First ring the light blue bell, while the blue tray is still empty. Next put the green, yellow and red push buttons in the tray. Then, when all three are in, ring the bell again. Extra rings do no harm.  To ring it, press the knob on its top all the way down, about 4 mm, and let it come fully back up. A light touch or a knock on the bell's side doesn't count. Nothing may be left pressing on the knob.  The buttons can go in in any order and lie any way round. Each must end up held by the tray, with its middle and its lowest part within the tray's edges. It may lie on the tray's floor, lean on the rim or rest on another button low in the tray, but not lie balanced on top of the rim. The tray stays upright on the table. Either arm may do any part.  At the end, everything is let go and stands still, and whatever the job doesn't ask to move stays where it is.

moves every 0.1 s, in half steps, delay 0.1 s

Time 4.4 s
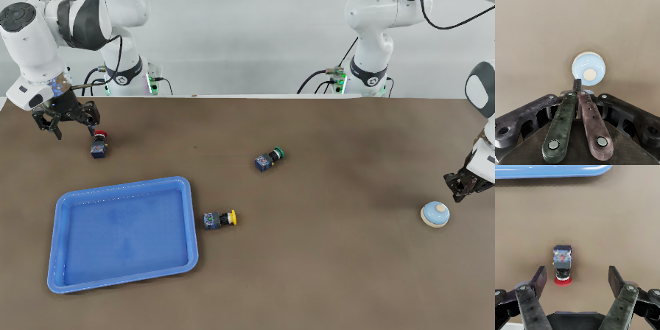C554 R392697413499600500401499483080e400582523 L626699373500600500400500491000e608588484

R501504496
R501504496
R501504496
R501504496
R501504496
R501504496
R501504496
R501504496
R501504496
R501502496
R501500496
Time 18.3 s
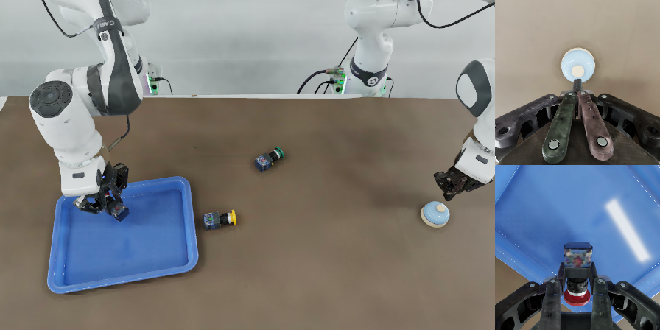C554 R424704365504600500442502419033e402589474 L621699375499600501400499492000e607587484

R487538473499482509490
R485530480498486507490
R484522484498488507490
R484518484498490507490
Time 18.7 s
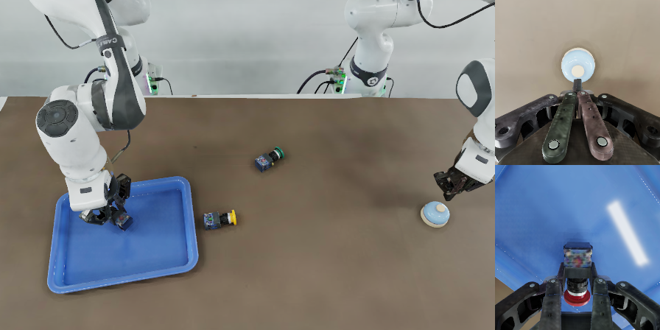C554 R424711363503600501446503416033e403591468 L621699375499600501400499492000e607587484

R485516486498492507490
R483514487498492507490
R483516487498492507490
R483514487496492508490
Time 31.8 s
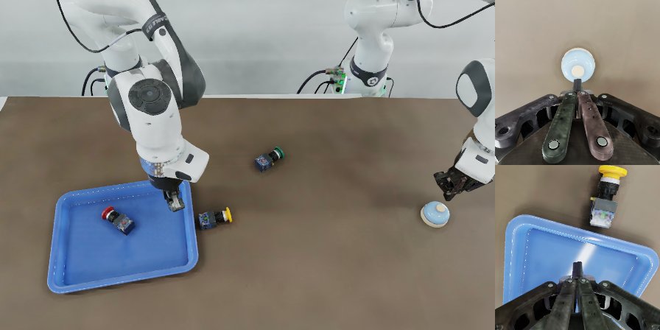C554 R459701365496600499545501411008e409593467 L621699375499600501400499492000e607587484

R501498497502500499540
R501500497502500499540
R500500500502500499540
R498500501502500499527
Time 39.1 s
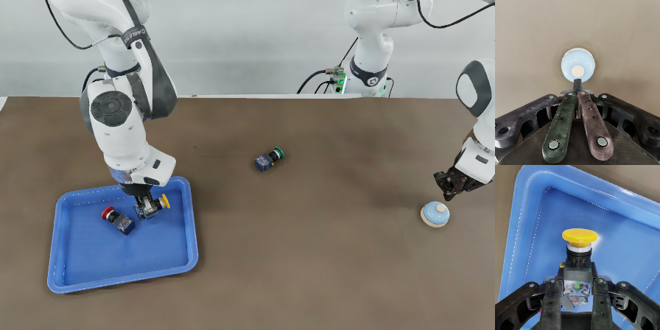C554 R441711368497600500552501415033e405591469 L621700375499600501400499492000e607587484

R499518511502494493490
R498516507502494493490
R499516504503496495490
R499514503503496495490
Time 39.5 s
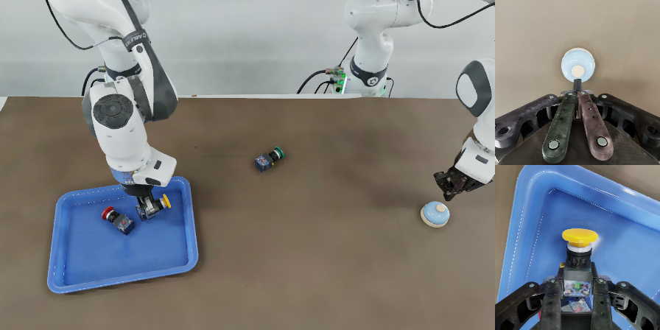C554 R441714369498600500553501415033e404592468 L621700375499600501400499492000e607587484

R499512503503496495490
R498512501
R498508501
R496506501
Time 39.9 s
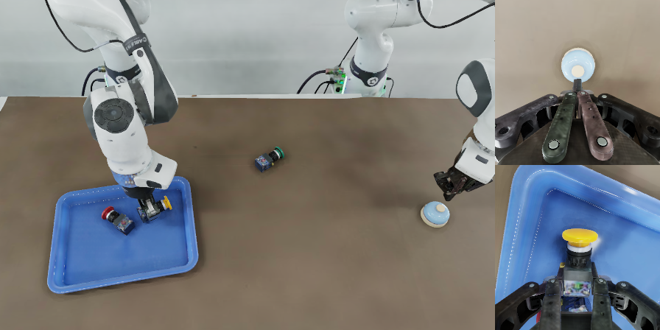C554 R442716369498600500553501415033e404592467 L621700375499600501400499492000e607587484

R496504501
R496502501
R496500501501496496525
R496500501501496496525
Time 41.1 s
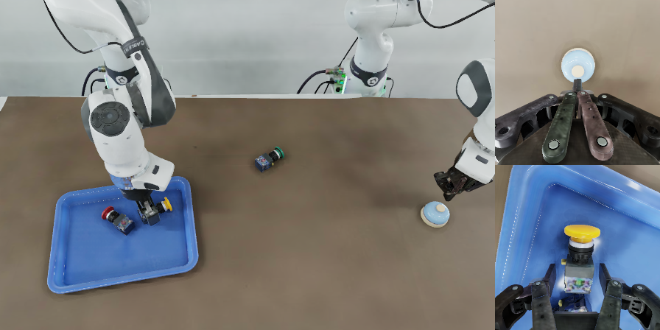C554 R441717369500600500554500416058e404593466 L621700374499600501400499492000e607587484

R503498503
hold
hold
hold
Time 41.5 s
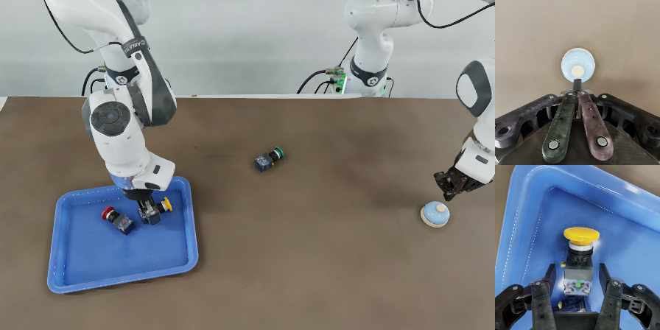C554 R441717369500600500554500416058e404592467 L621700374499600501400499492000e607587484

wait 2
R499472503
R501444502
R521416518500498500500
R541394535
R560412550500496500500
R572440559500496500500
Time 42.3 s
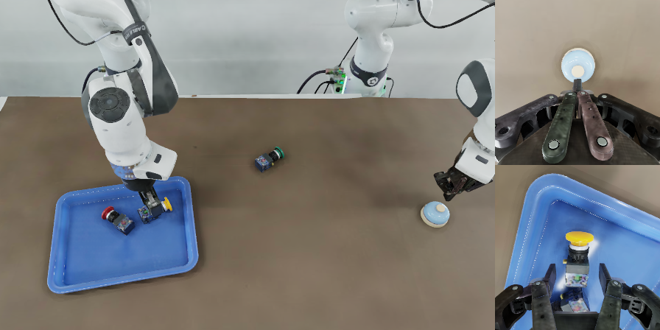C554 R445708371502600500555499416058e405590471 L621700374499600501400499492000e607587484

R571470563500498500500
R571492567500500500522
R570500565500500500522
R571500561498502501521
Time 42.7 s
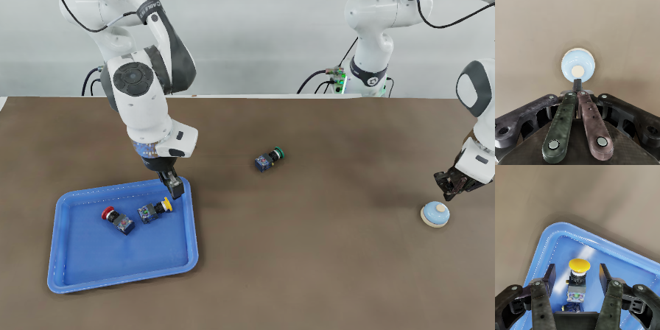C554 R457703380503600501558499419066e407587478 L621700374499600501400499492000e607587484

R574498558496502499508
R576496557
R573494556496502499500
R573494556
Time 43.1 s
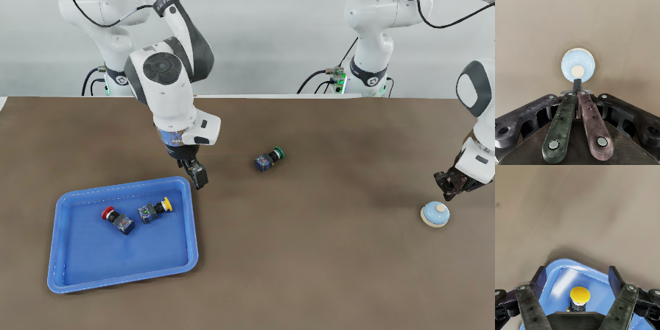C554 R469704389503600501560499420080e409586480 L621700374499600501400499492000e607587484

R573492556495502497500
R573494556495502497500
R573494556495502497500
R573494556495502497500
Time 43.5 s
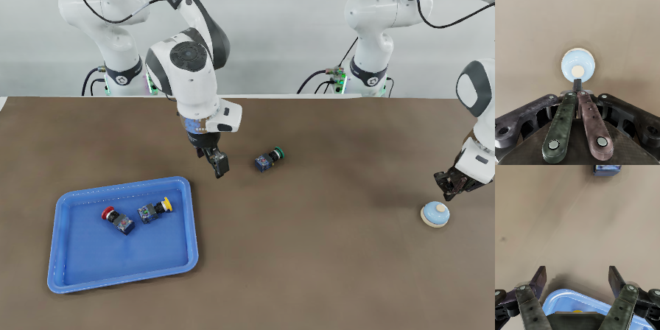C554 R480704397505600500561497421080e411586483 L621700374499600501400499492000e607587484

R570492553495502497500
R550492538496504499500
R542492531496504499500
R535492524496504499500
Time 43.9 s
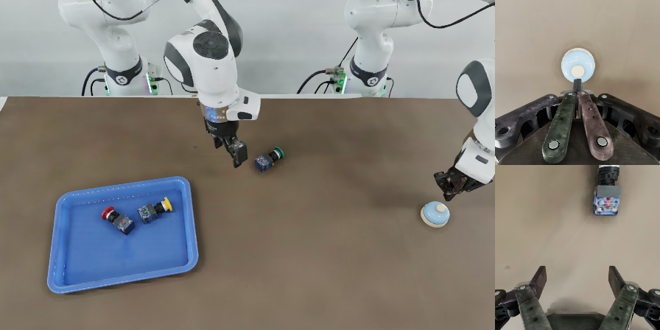C554 R490705405506600500562496422080e413586484 L621700374499600501400499492000e607587484

R532492521496504499500
R532494519496504499500
R528494516496504499500
R523496513496504499500
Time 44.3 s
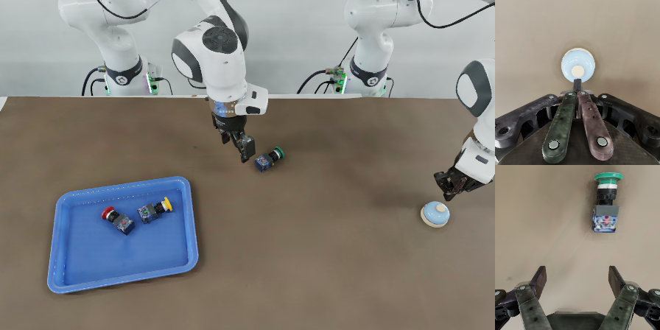C554 R495704409507600500562496422080e414586485 L621700374499600501400499492000e607587484

R520496510496504501500
R520496510496504501500
R520496510496504501500
R520496508
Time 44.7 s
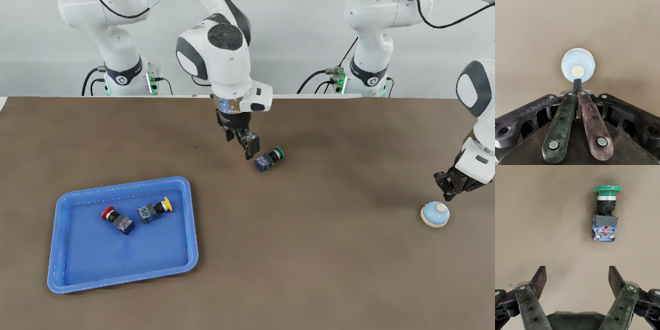C554 R497704411507600500562495422080e415586485 L621700374499600501400499492000e607587484

R516496503496504501500
R510498499496504501500
R507498496494504502500
R506498494494504502500
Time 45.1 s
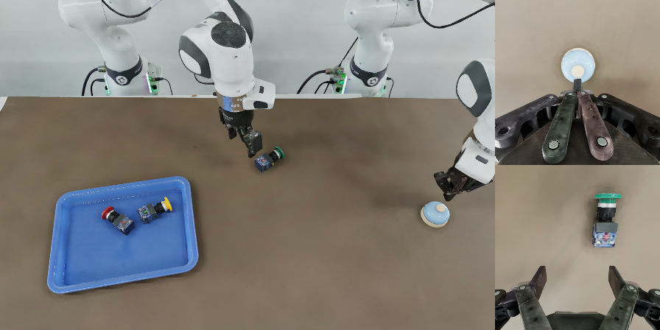C554 R499704412507600500562495422080e415586485 L621700374499600501400499492000e607587484

R506498494494504502500
R506498494494504502500
R504498494
R500498494
R498500492
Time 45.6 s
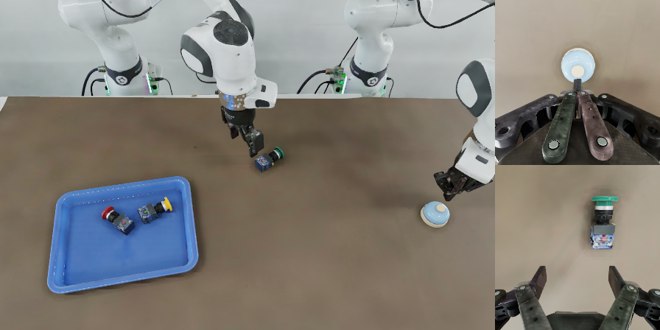C554 R500704412507600498561494421080e415586485 L621700374499600501400499492000e607587484

R498500492
R498500494
hold
hold
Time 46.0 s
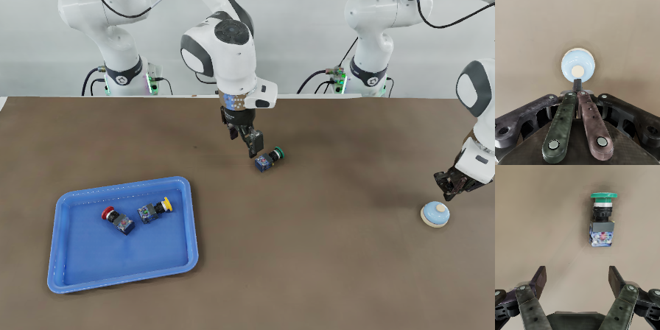C554 R499704412506600497561494421080e415586485 L621700374499600501400499492000e607587484

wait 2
R531500498503500501500
R560502497504500505500
R560504497506500504500
R571526498509500508500
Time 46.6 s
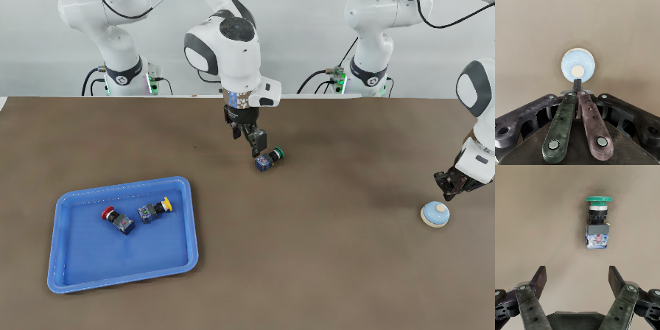C554 R503703411505600495561493421080e416587484 L621700374499600501400499492000e607587484

R567544493511500507500
R560552491511500507500
R546558491511500507500
R529556493508500506500
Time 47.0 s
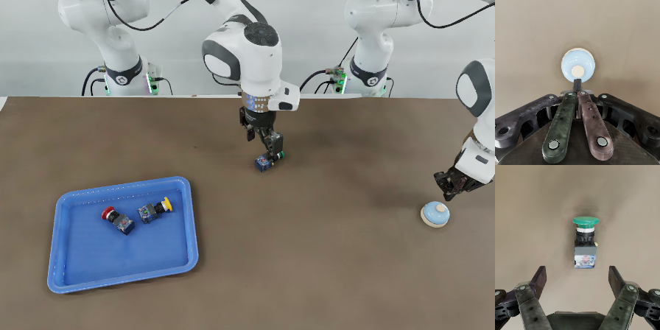C554 R512708411502600497561497421080e421591476 L621700374499600501400499492000e607587484

R517550494508500504500
R510532497505500503500
R508526498
R508522498
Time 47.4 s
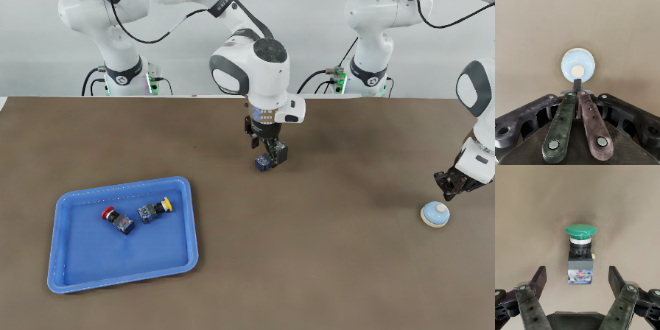C554 R513713411500600499561499421080e423594471 L621700374499600501400499492000e607587484

R508522499
R508526499
R508528499
R508526499
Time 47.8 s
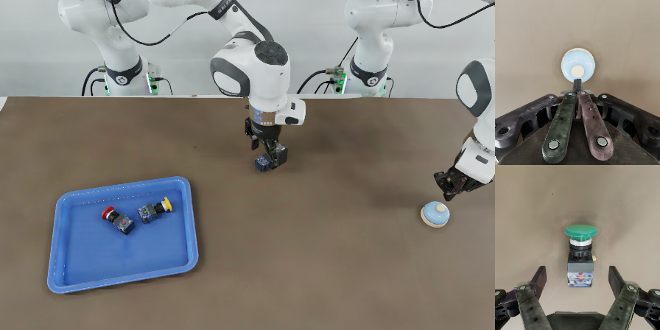C554 R513715411500600499561499421080e424595471 L621700374499600501400499492000e607587484

R506524500
R506520500
R506518500
R506514500502500499460
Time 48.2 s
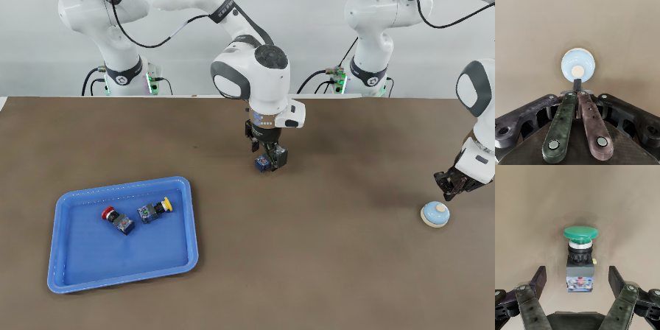C554 R514717411500600499561499421080e424596470 L621700374499600501400499492000e607587484

R506514500502500499460
R506512500502500499460
R506512500502500499460
R506510498502500499460
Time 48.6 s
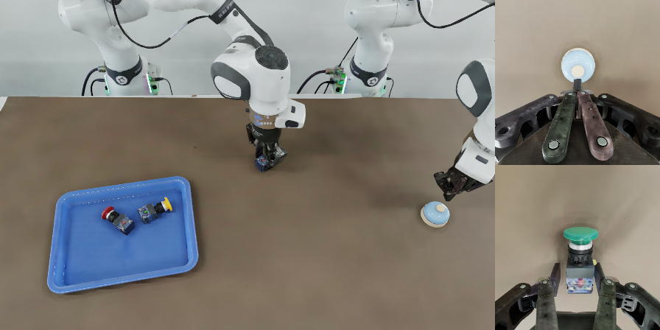C554 R514717411500600499561499421043e425596469 L621700374499600501400499492000e607587484

R504508499502500499461
R504506499502500499466
R504506499502500499466
R504506499502500499466
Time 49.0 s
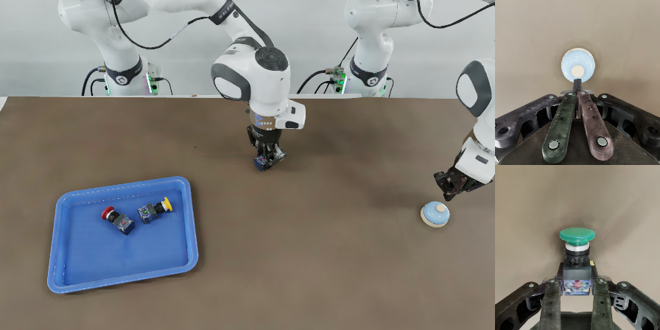C554 R514718411500600499561499421034e425596469 L621700374499600501400499492000e607587484

R504506499
R504506499
R504506499
R504506499
R504506499
R504506499
R502506499
R502506499
R502506499
R502506499
R502506499
R502506499
R502474499
R502444499
R482406485503510501490
R463374476503520501490
R438384466504526501490
R420406463504528499490
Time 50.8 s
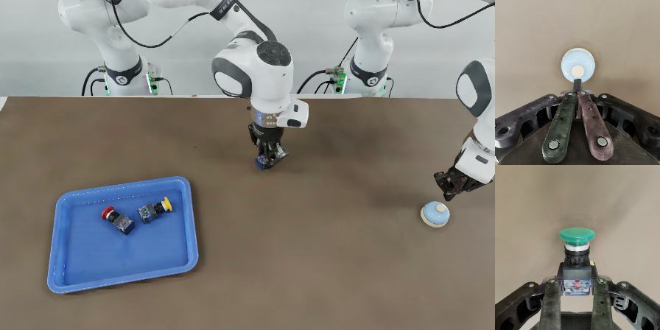C554 R514709405500600498557499418034e424595470 L621700374499600501400499492000e607587484

R410436464504526499490
R429460481506520498490
R427474484506520500490
R427480484506522500490
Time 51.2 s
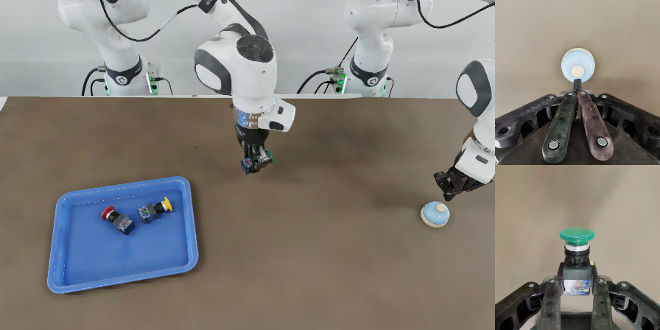C554 R504702396500600498547498412034e420593472 L621700374499600501400499492000e607587484

R419478476506524498490
R432476486506520498490
R429474483506520498490
R429474481505522496490
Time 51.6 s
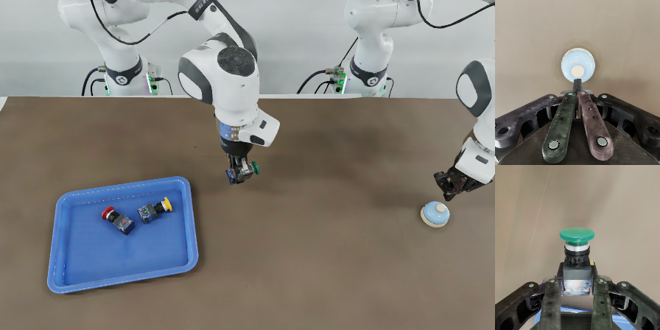C554 R495703388499600498538499408034e417593470 L621700374499600501400499492000e607587484

R424472474505524496490
R437472483505520496490
R437470481505520496490
R437470476505522496490
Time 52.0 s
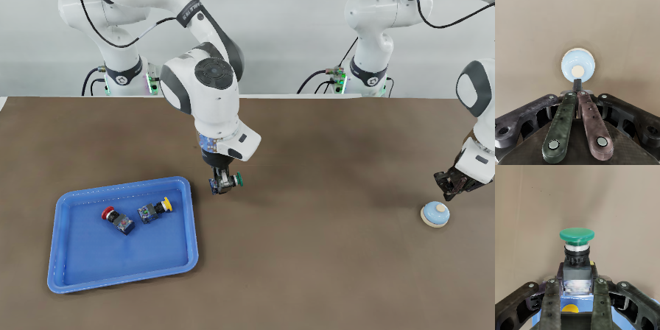C554 R484703380498600498528499404034e415593469 L621700374499600501400499492000e607587484

R433470469505526496490
R445470480505520496490
R446472476504520494490
R445476474506522494490
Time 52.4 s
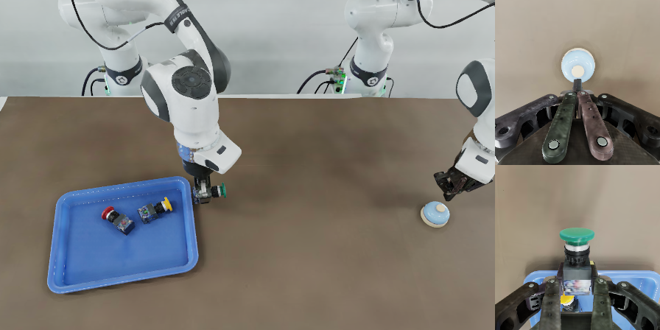C554 R475702373498600498520498402034e413593468 L621700374499600501400499492000e607587484

R438478466506526494490
R451480474506520494490
R452482469508520493490
R453484467508522493490
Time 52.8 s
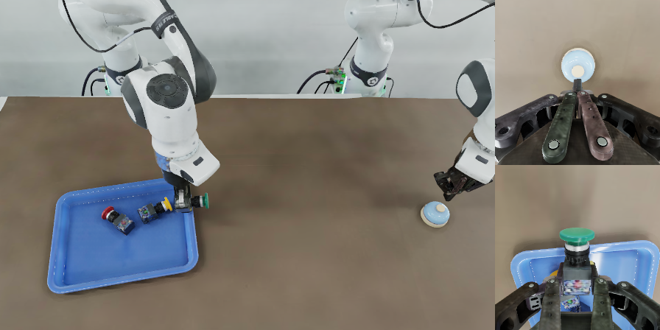C554 R465701366497600497510497401034e411593467 L621700374499600501400499492000e607587484

R446484459508524491490
R460484467506520492490
R457490466506520492490
R457496464508522491490
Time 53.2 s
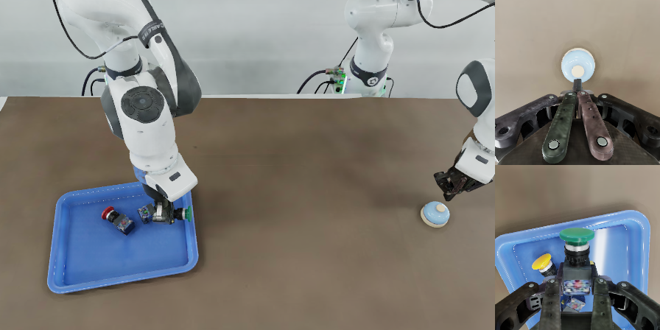C554 R456702359497600497500497400034e409595463 L621700374499600501400499492000e607587484

R451500459508526491490
R465498469508520491490
R473518475506520492490
R481538481506522492490
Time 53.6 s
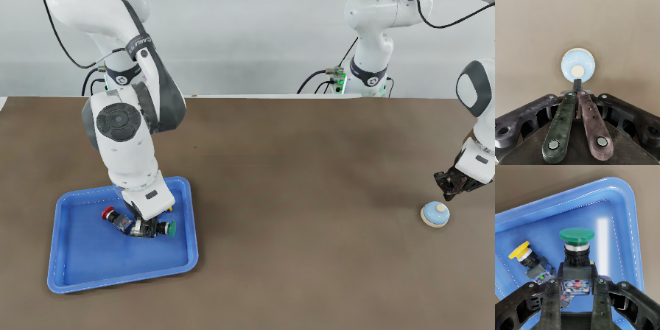C554 R447704352497600498490497401034e408598459 L621700374499600501400499492000e607587484

R492530490506518492490
R500532494503514491490
R508528498501510491490
R511522501501508491490
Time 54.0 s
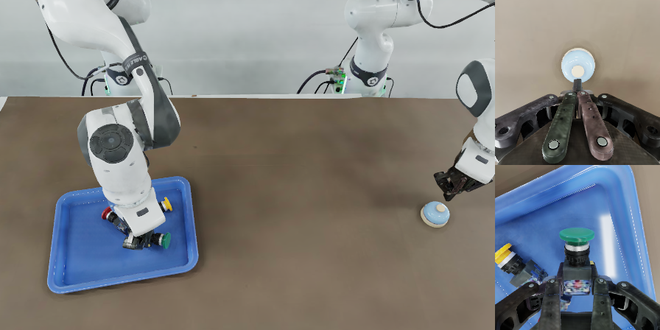C554 R444712349497600500482499402034e407602455 L621700374499600501400499492000e607587484

R512516504502506493490
R510508505500504494490
R508502506500502494490
R508496506500502494490
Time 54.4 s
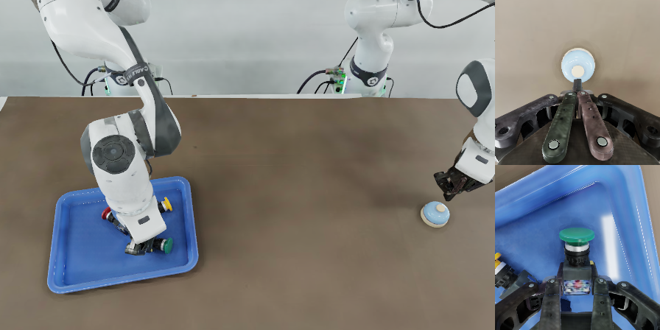C554 R444717349498600501480500402034e407604453 L621700374499600501400499492000e607587484

R508498506500502494490
R508498506500502494490
R508500506500502494490
R508500506500502494525
R508500506500502494525
R508500506500502494525
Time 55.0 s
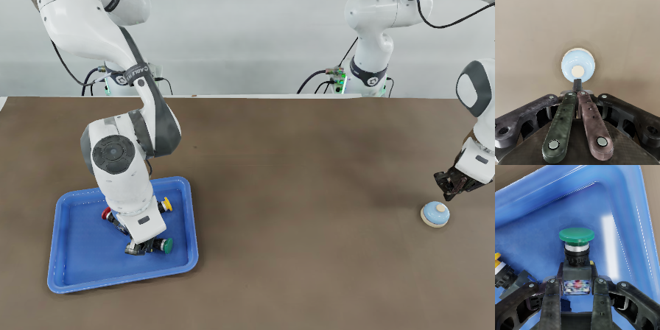C554 R444717349498600501480500402037e407604453 L621700374499600501400499492000e607587484

R508500506500502494517
R507494508
R505488509
R501486508
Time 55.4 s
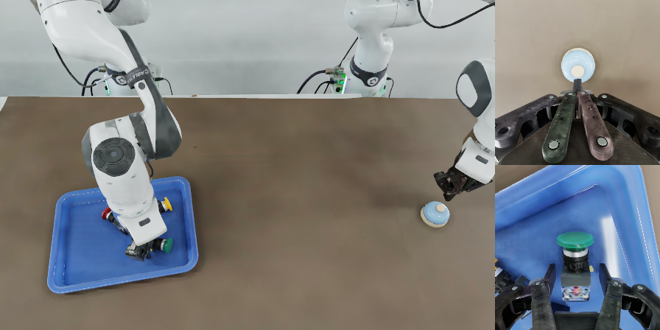C554 R445719349500600500479500402058e407604452 L621700374499600501400499492000e607587484

R498488507
R496488508
R496488508
R494492508
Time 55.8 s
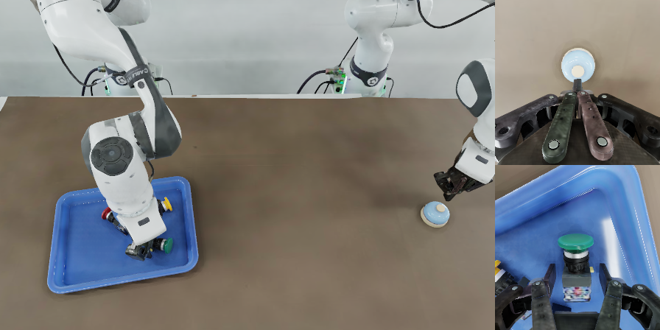C554 R446718349501600500478500402058e407604452 L621700374499600501400499492000e607587484

R496496506
R496470506
R497442503
R475408513
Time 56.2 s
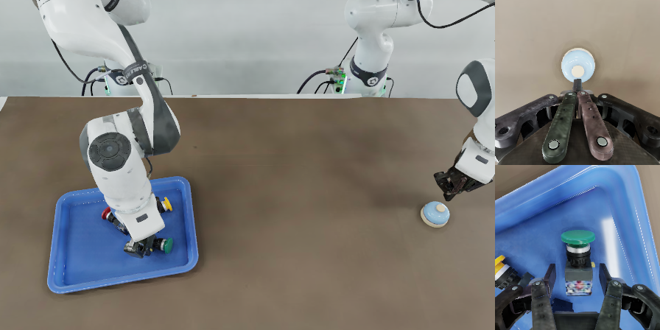C554 R445716349501600500479500402058e407602454 L621700374499600501400499492000e607587484

R455384523
R435394532
R423418540
R423444542
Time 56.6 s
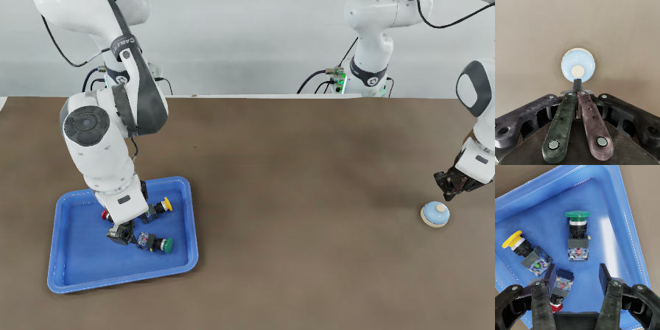C554 R439701351501600499479500402058e405596461 L621700374499600501400499492000e607587484

R442470536
R454482532503500501531
R463486527503500501531
R465486522503500501529
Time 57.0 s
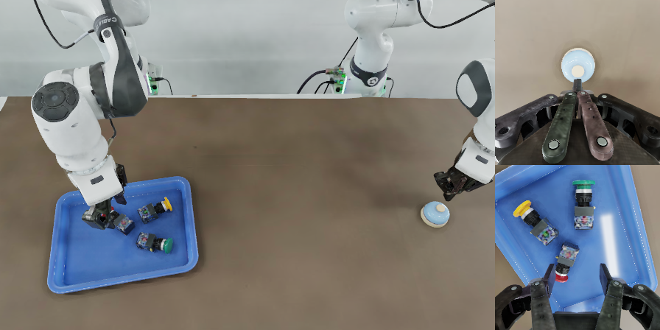C554 R429695356501600500479500402066e402591468 L621700375499600501400499492000e607587484

R468484517503500501516
R471484514
R477486512
R480488511
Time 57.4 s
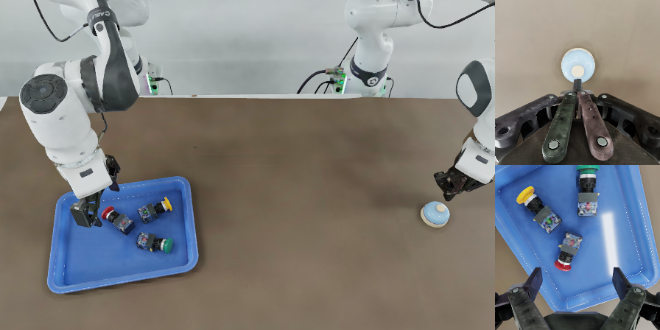C554 R424693358500600500479500402088e401590471 L621700375499600501400499492000e607587484

R482488510
R482488510
R482488510
R488490508
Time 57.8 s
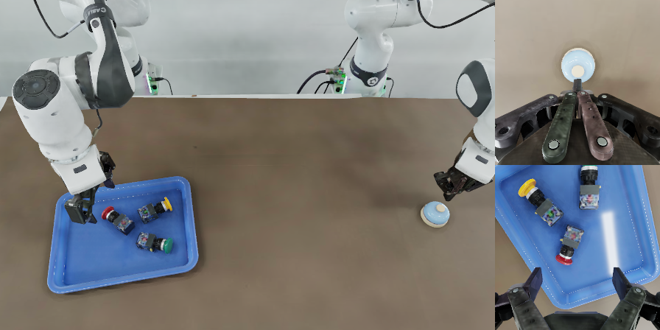C554 R421692360500600500479500402088e401589473 L621700375499600501400499492000e607587484

R491492505
R497492503
R498494501
R498494501
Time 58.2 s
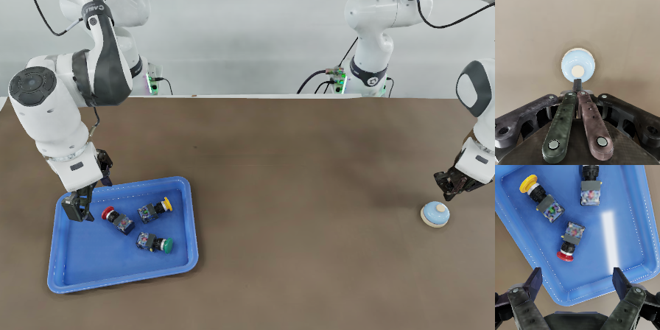C554 R420691361500600500479500402088e400588474 L621700375499600501400499492000e607587484

R498494501
R499494498
R499494498
R501496496
R501498496
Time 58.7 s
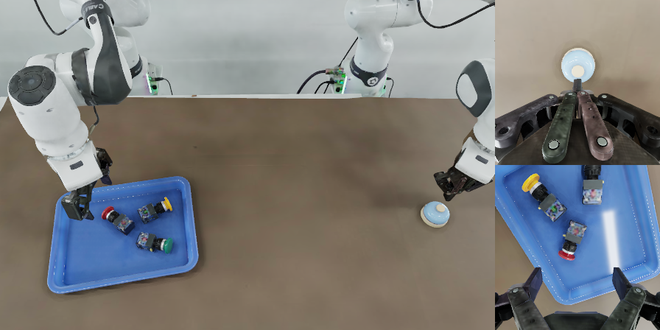C554 R420691361500600501479501402088e400588474 L621700375499600501400499492000e607587484

R500500494
R501500496
R501502496
R501504497
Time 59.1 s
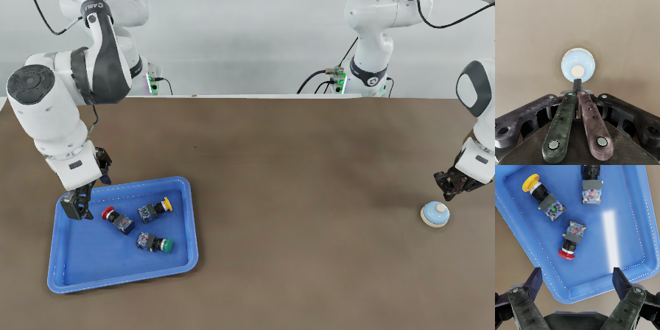C554 R420690361500600501479501402088e400588474 L621700375499600501400499492000e607587484

R501504497
R501504497
R501504497
R501504497
R501504497
R501504497
R501504497
R501504497
R501502497
R501500496
R501500496
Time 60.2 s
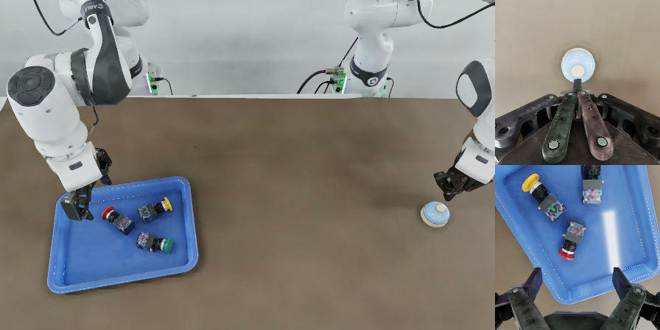C554 R420691361500600501479501402088e400588474 L621700375499600501400499492000e607587484

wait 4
L499506498
L501512496
L500516494497500499500
L499520492
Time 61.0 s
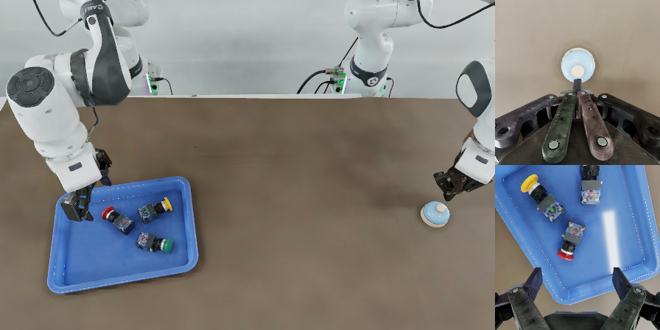C554 R420691360500600501479501402088e400588474 L621700375499600501400499492000e607587484

L498522488
L500522487
L500522487
L502524487
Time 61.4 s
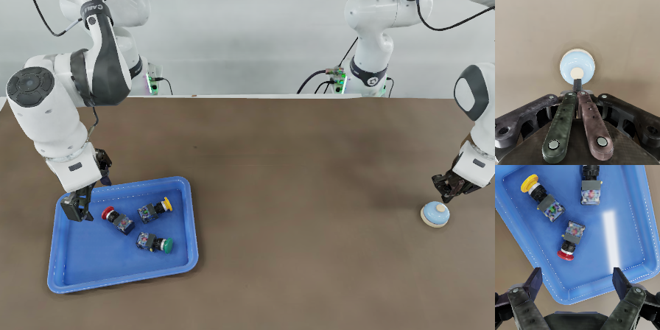C554 R420691360500600501479501402088e400588474 L621702374499600502400500492000e607588483

L502522487
L503522489
L501524489
L501522489
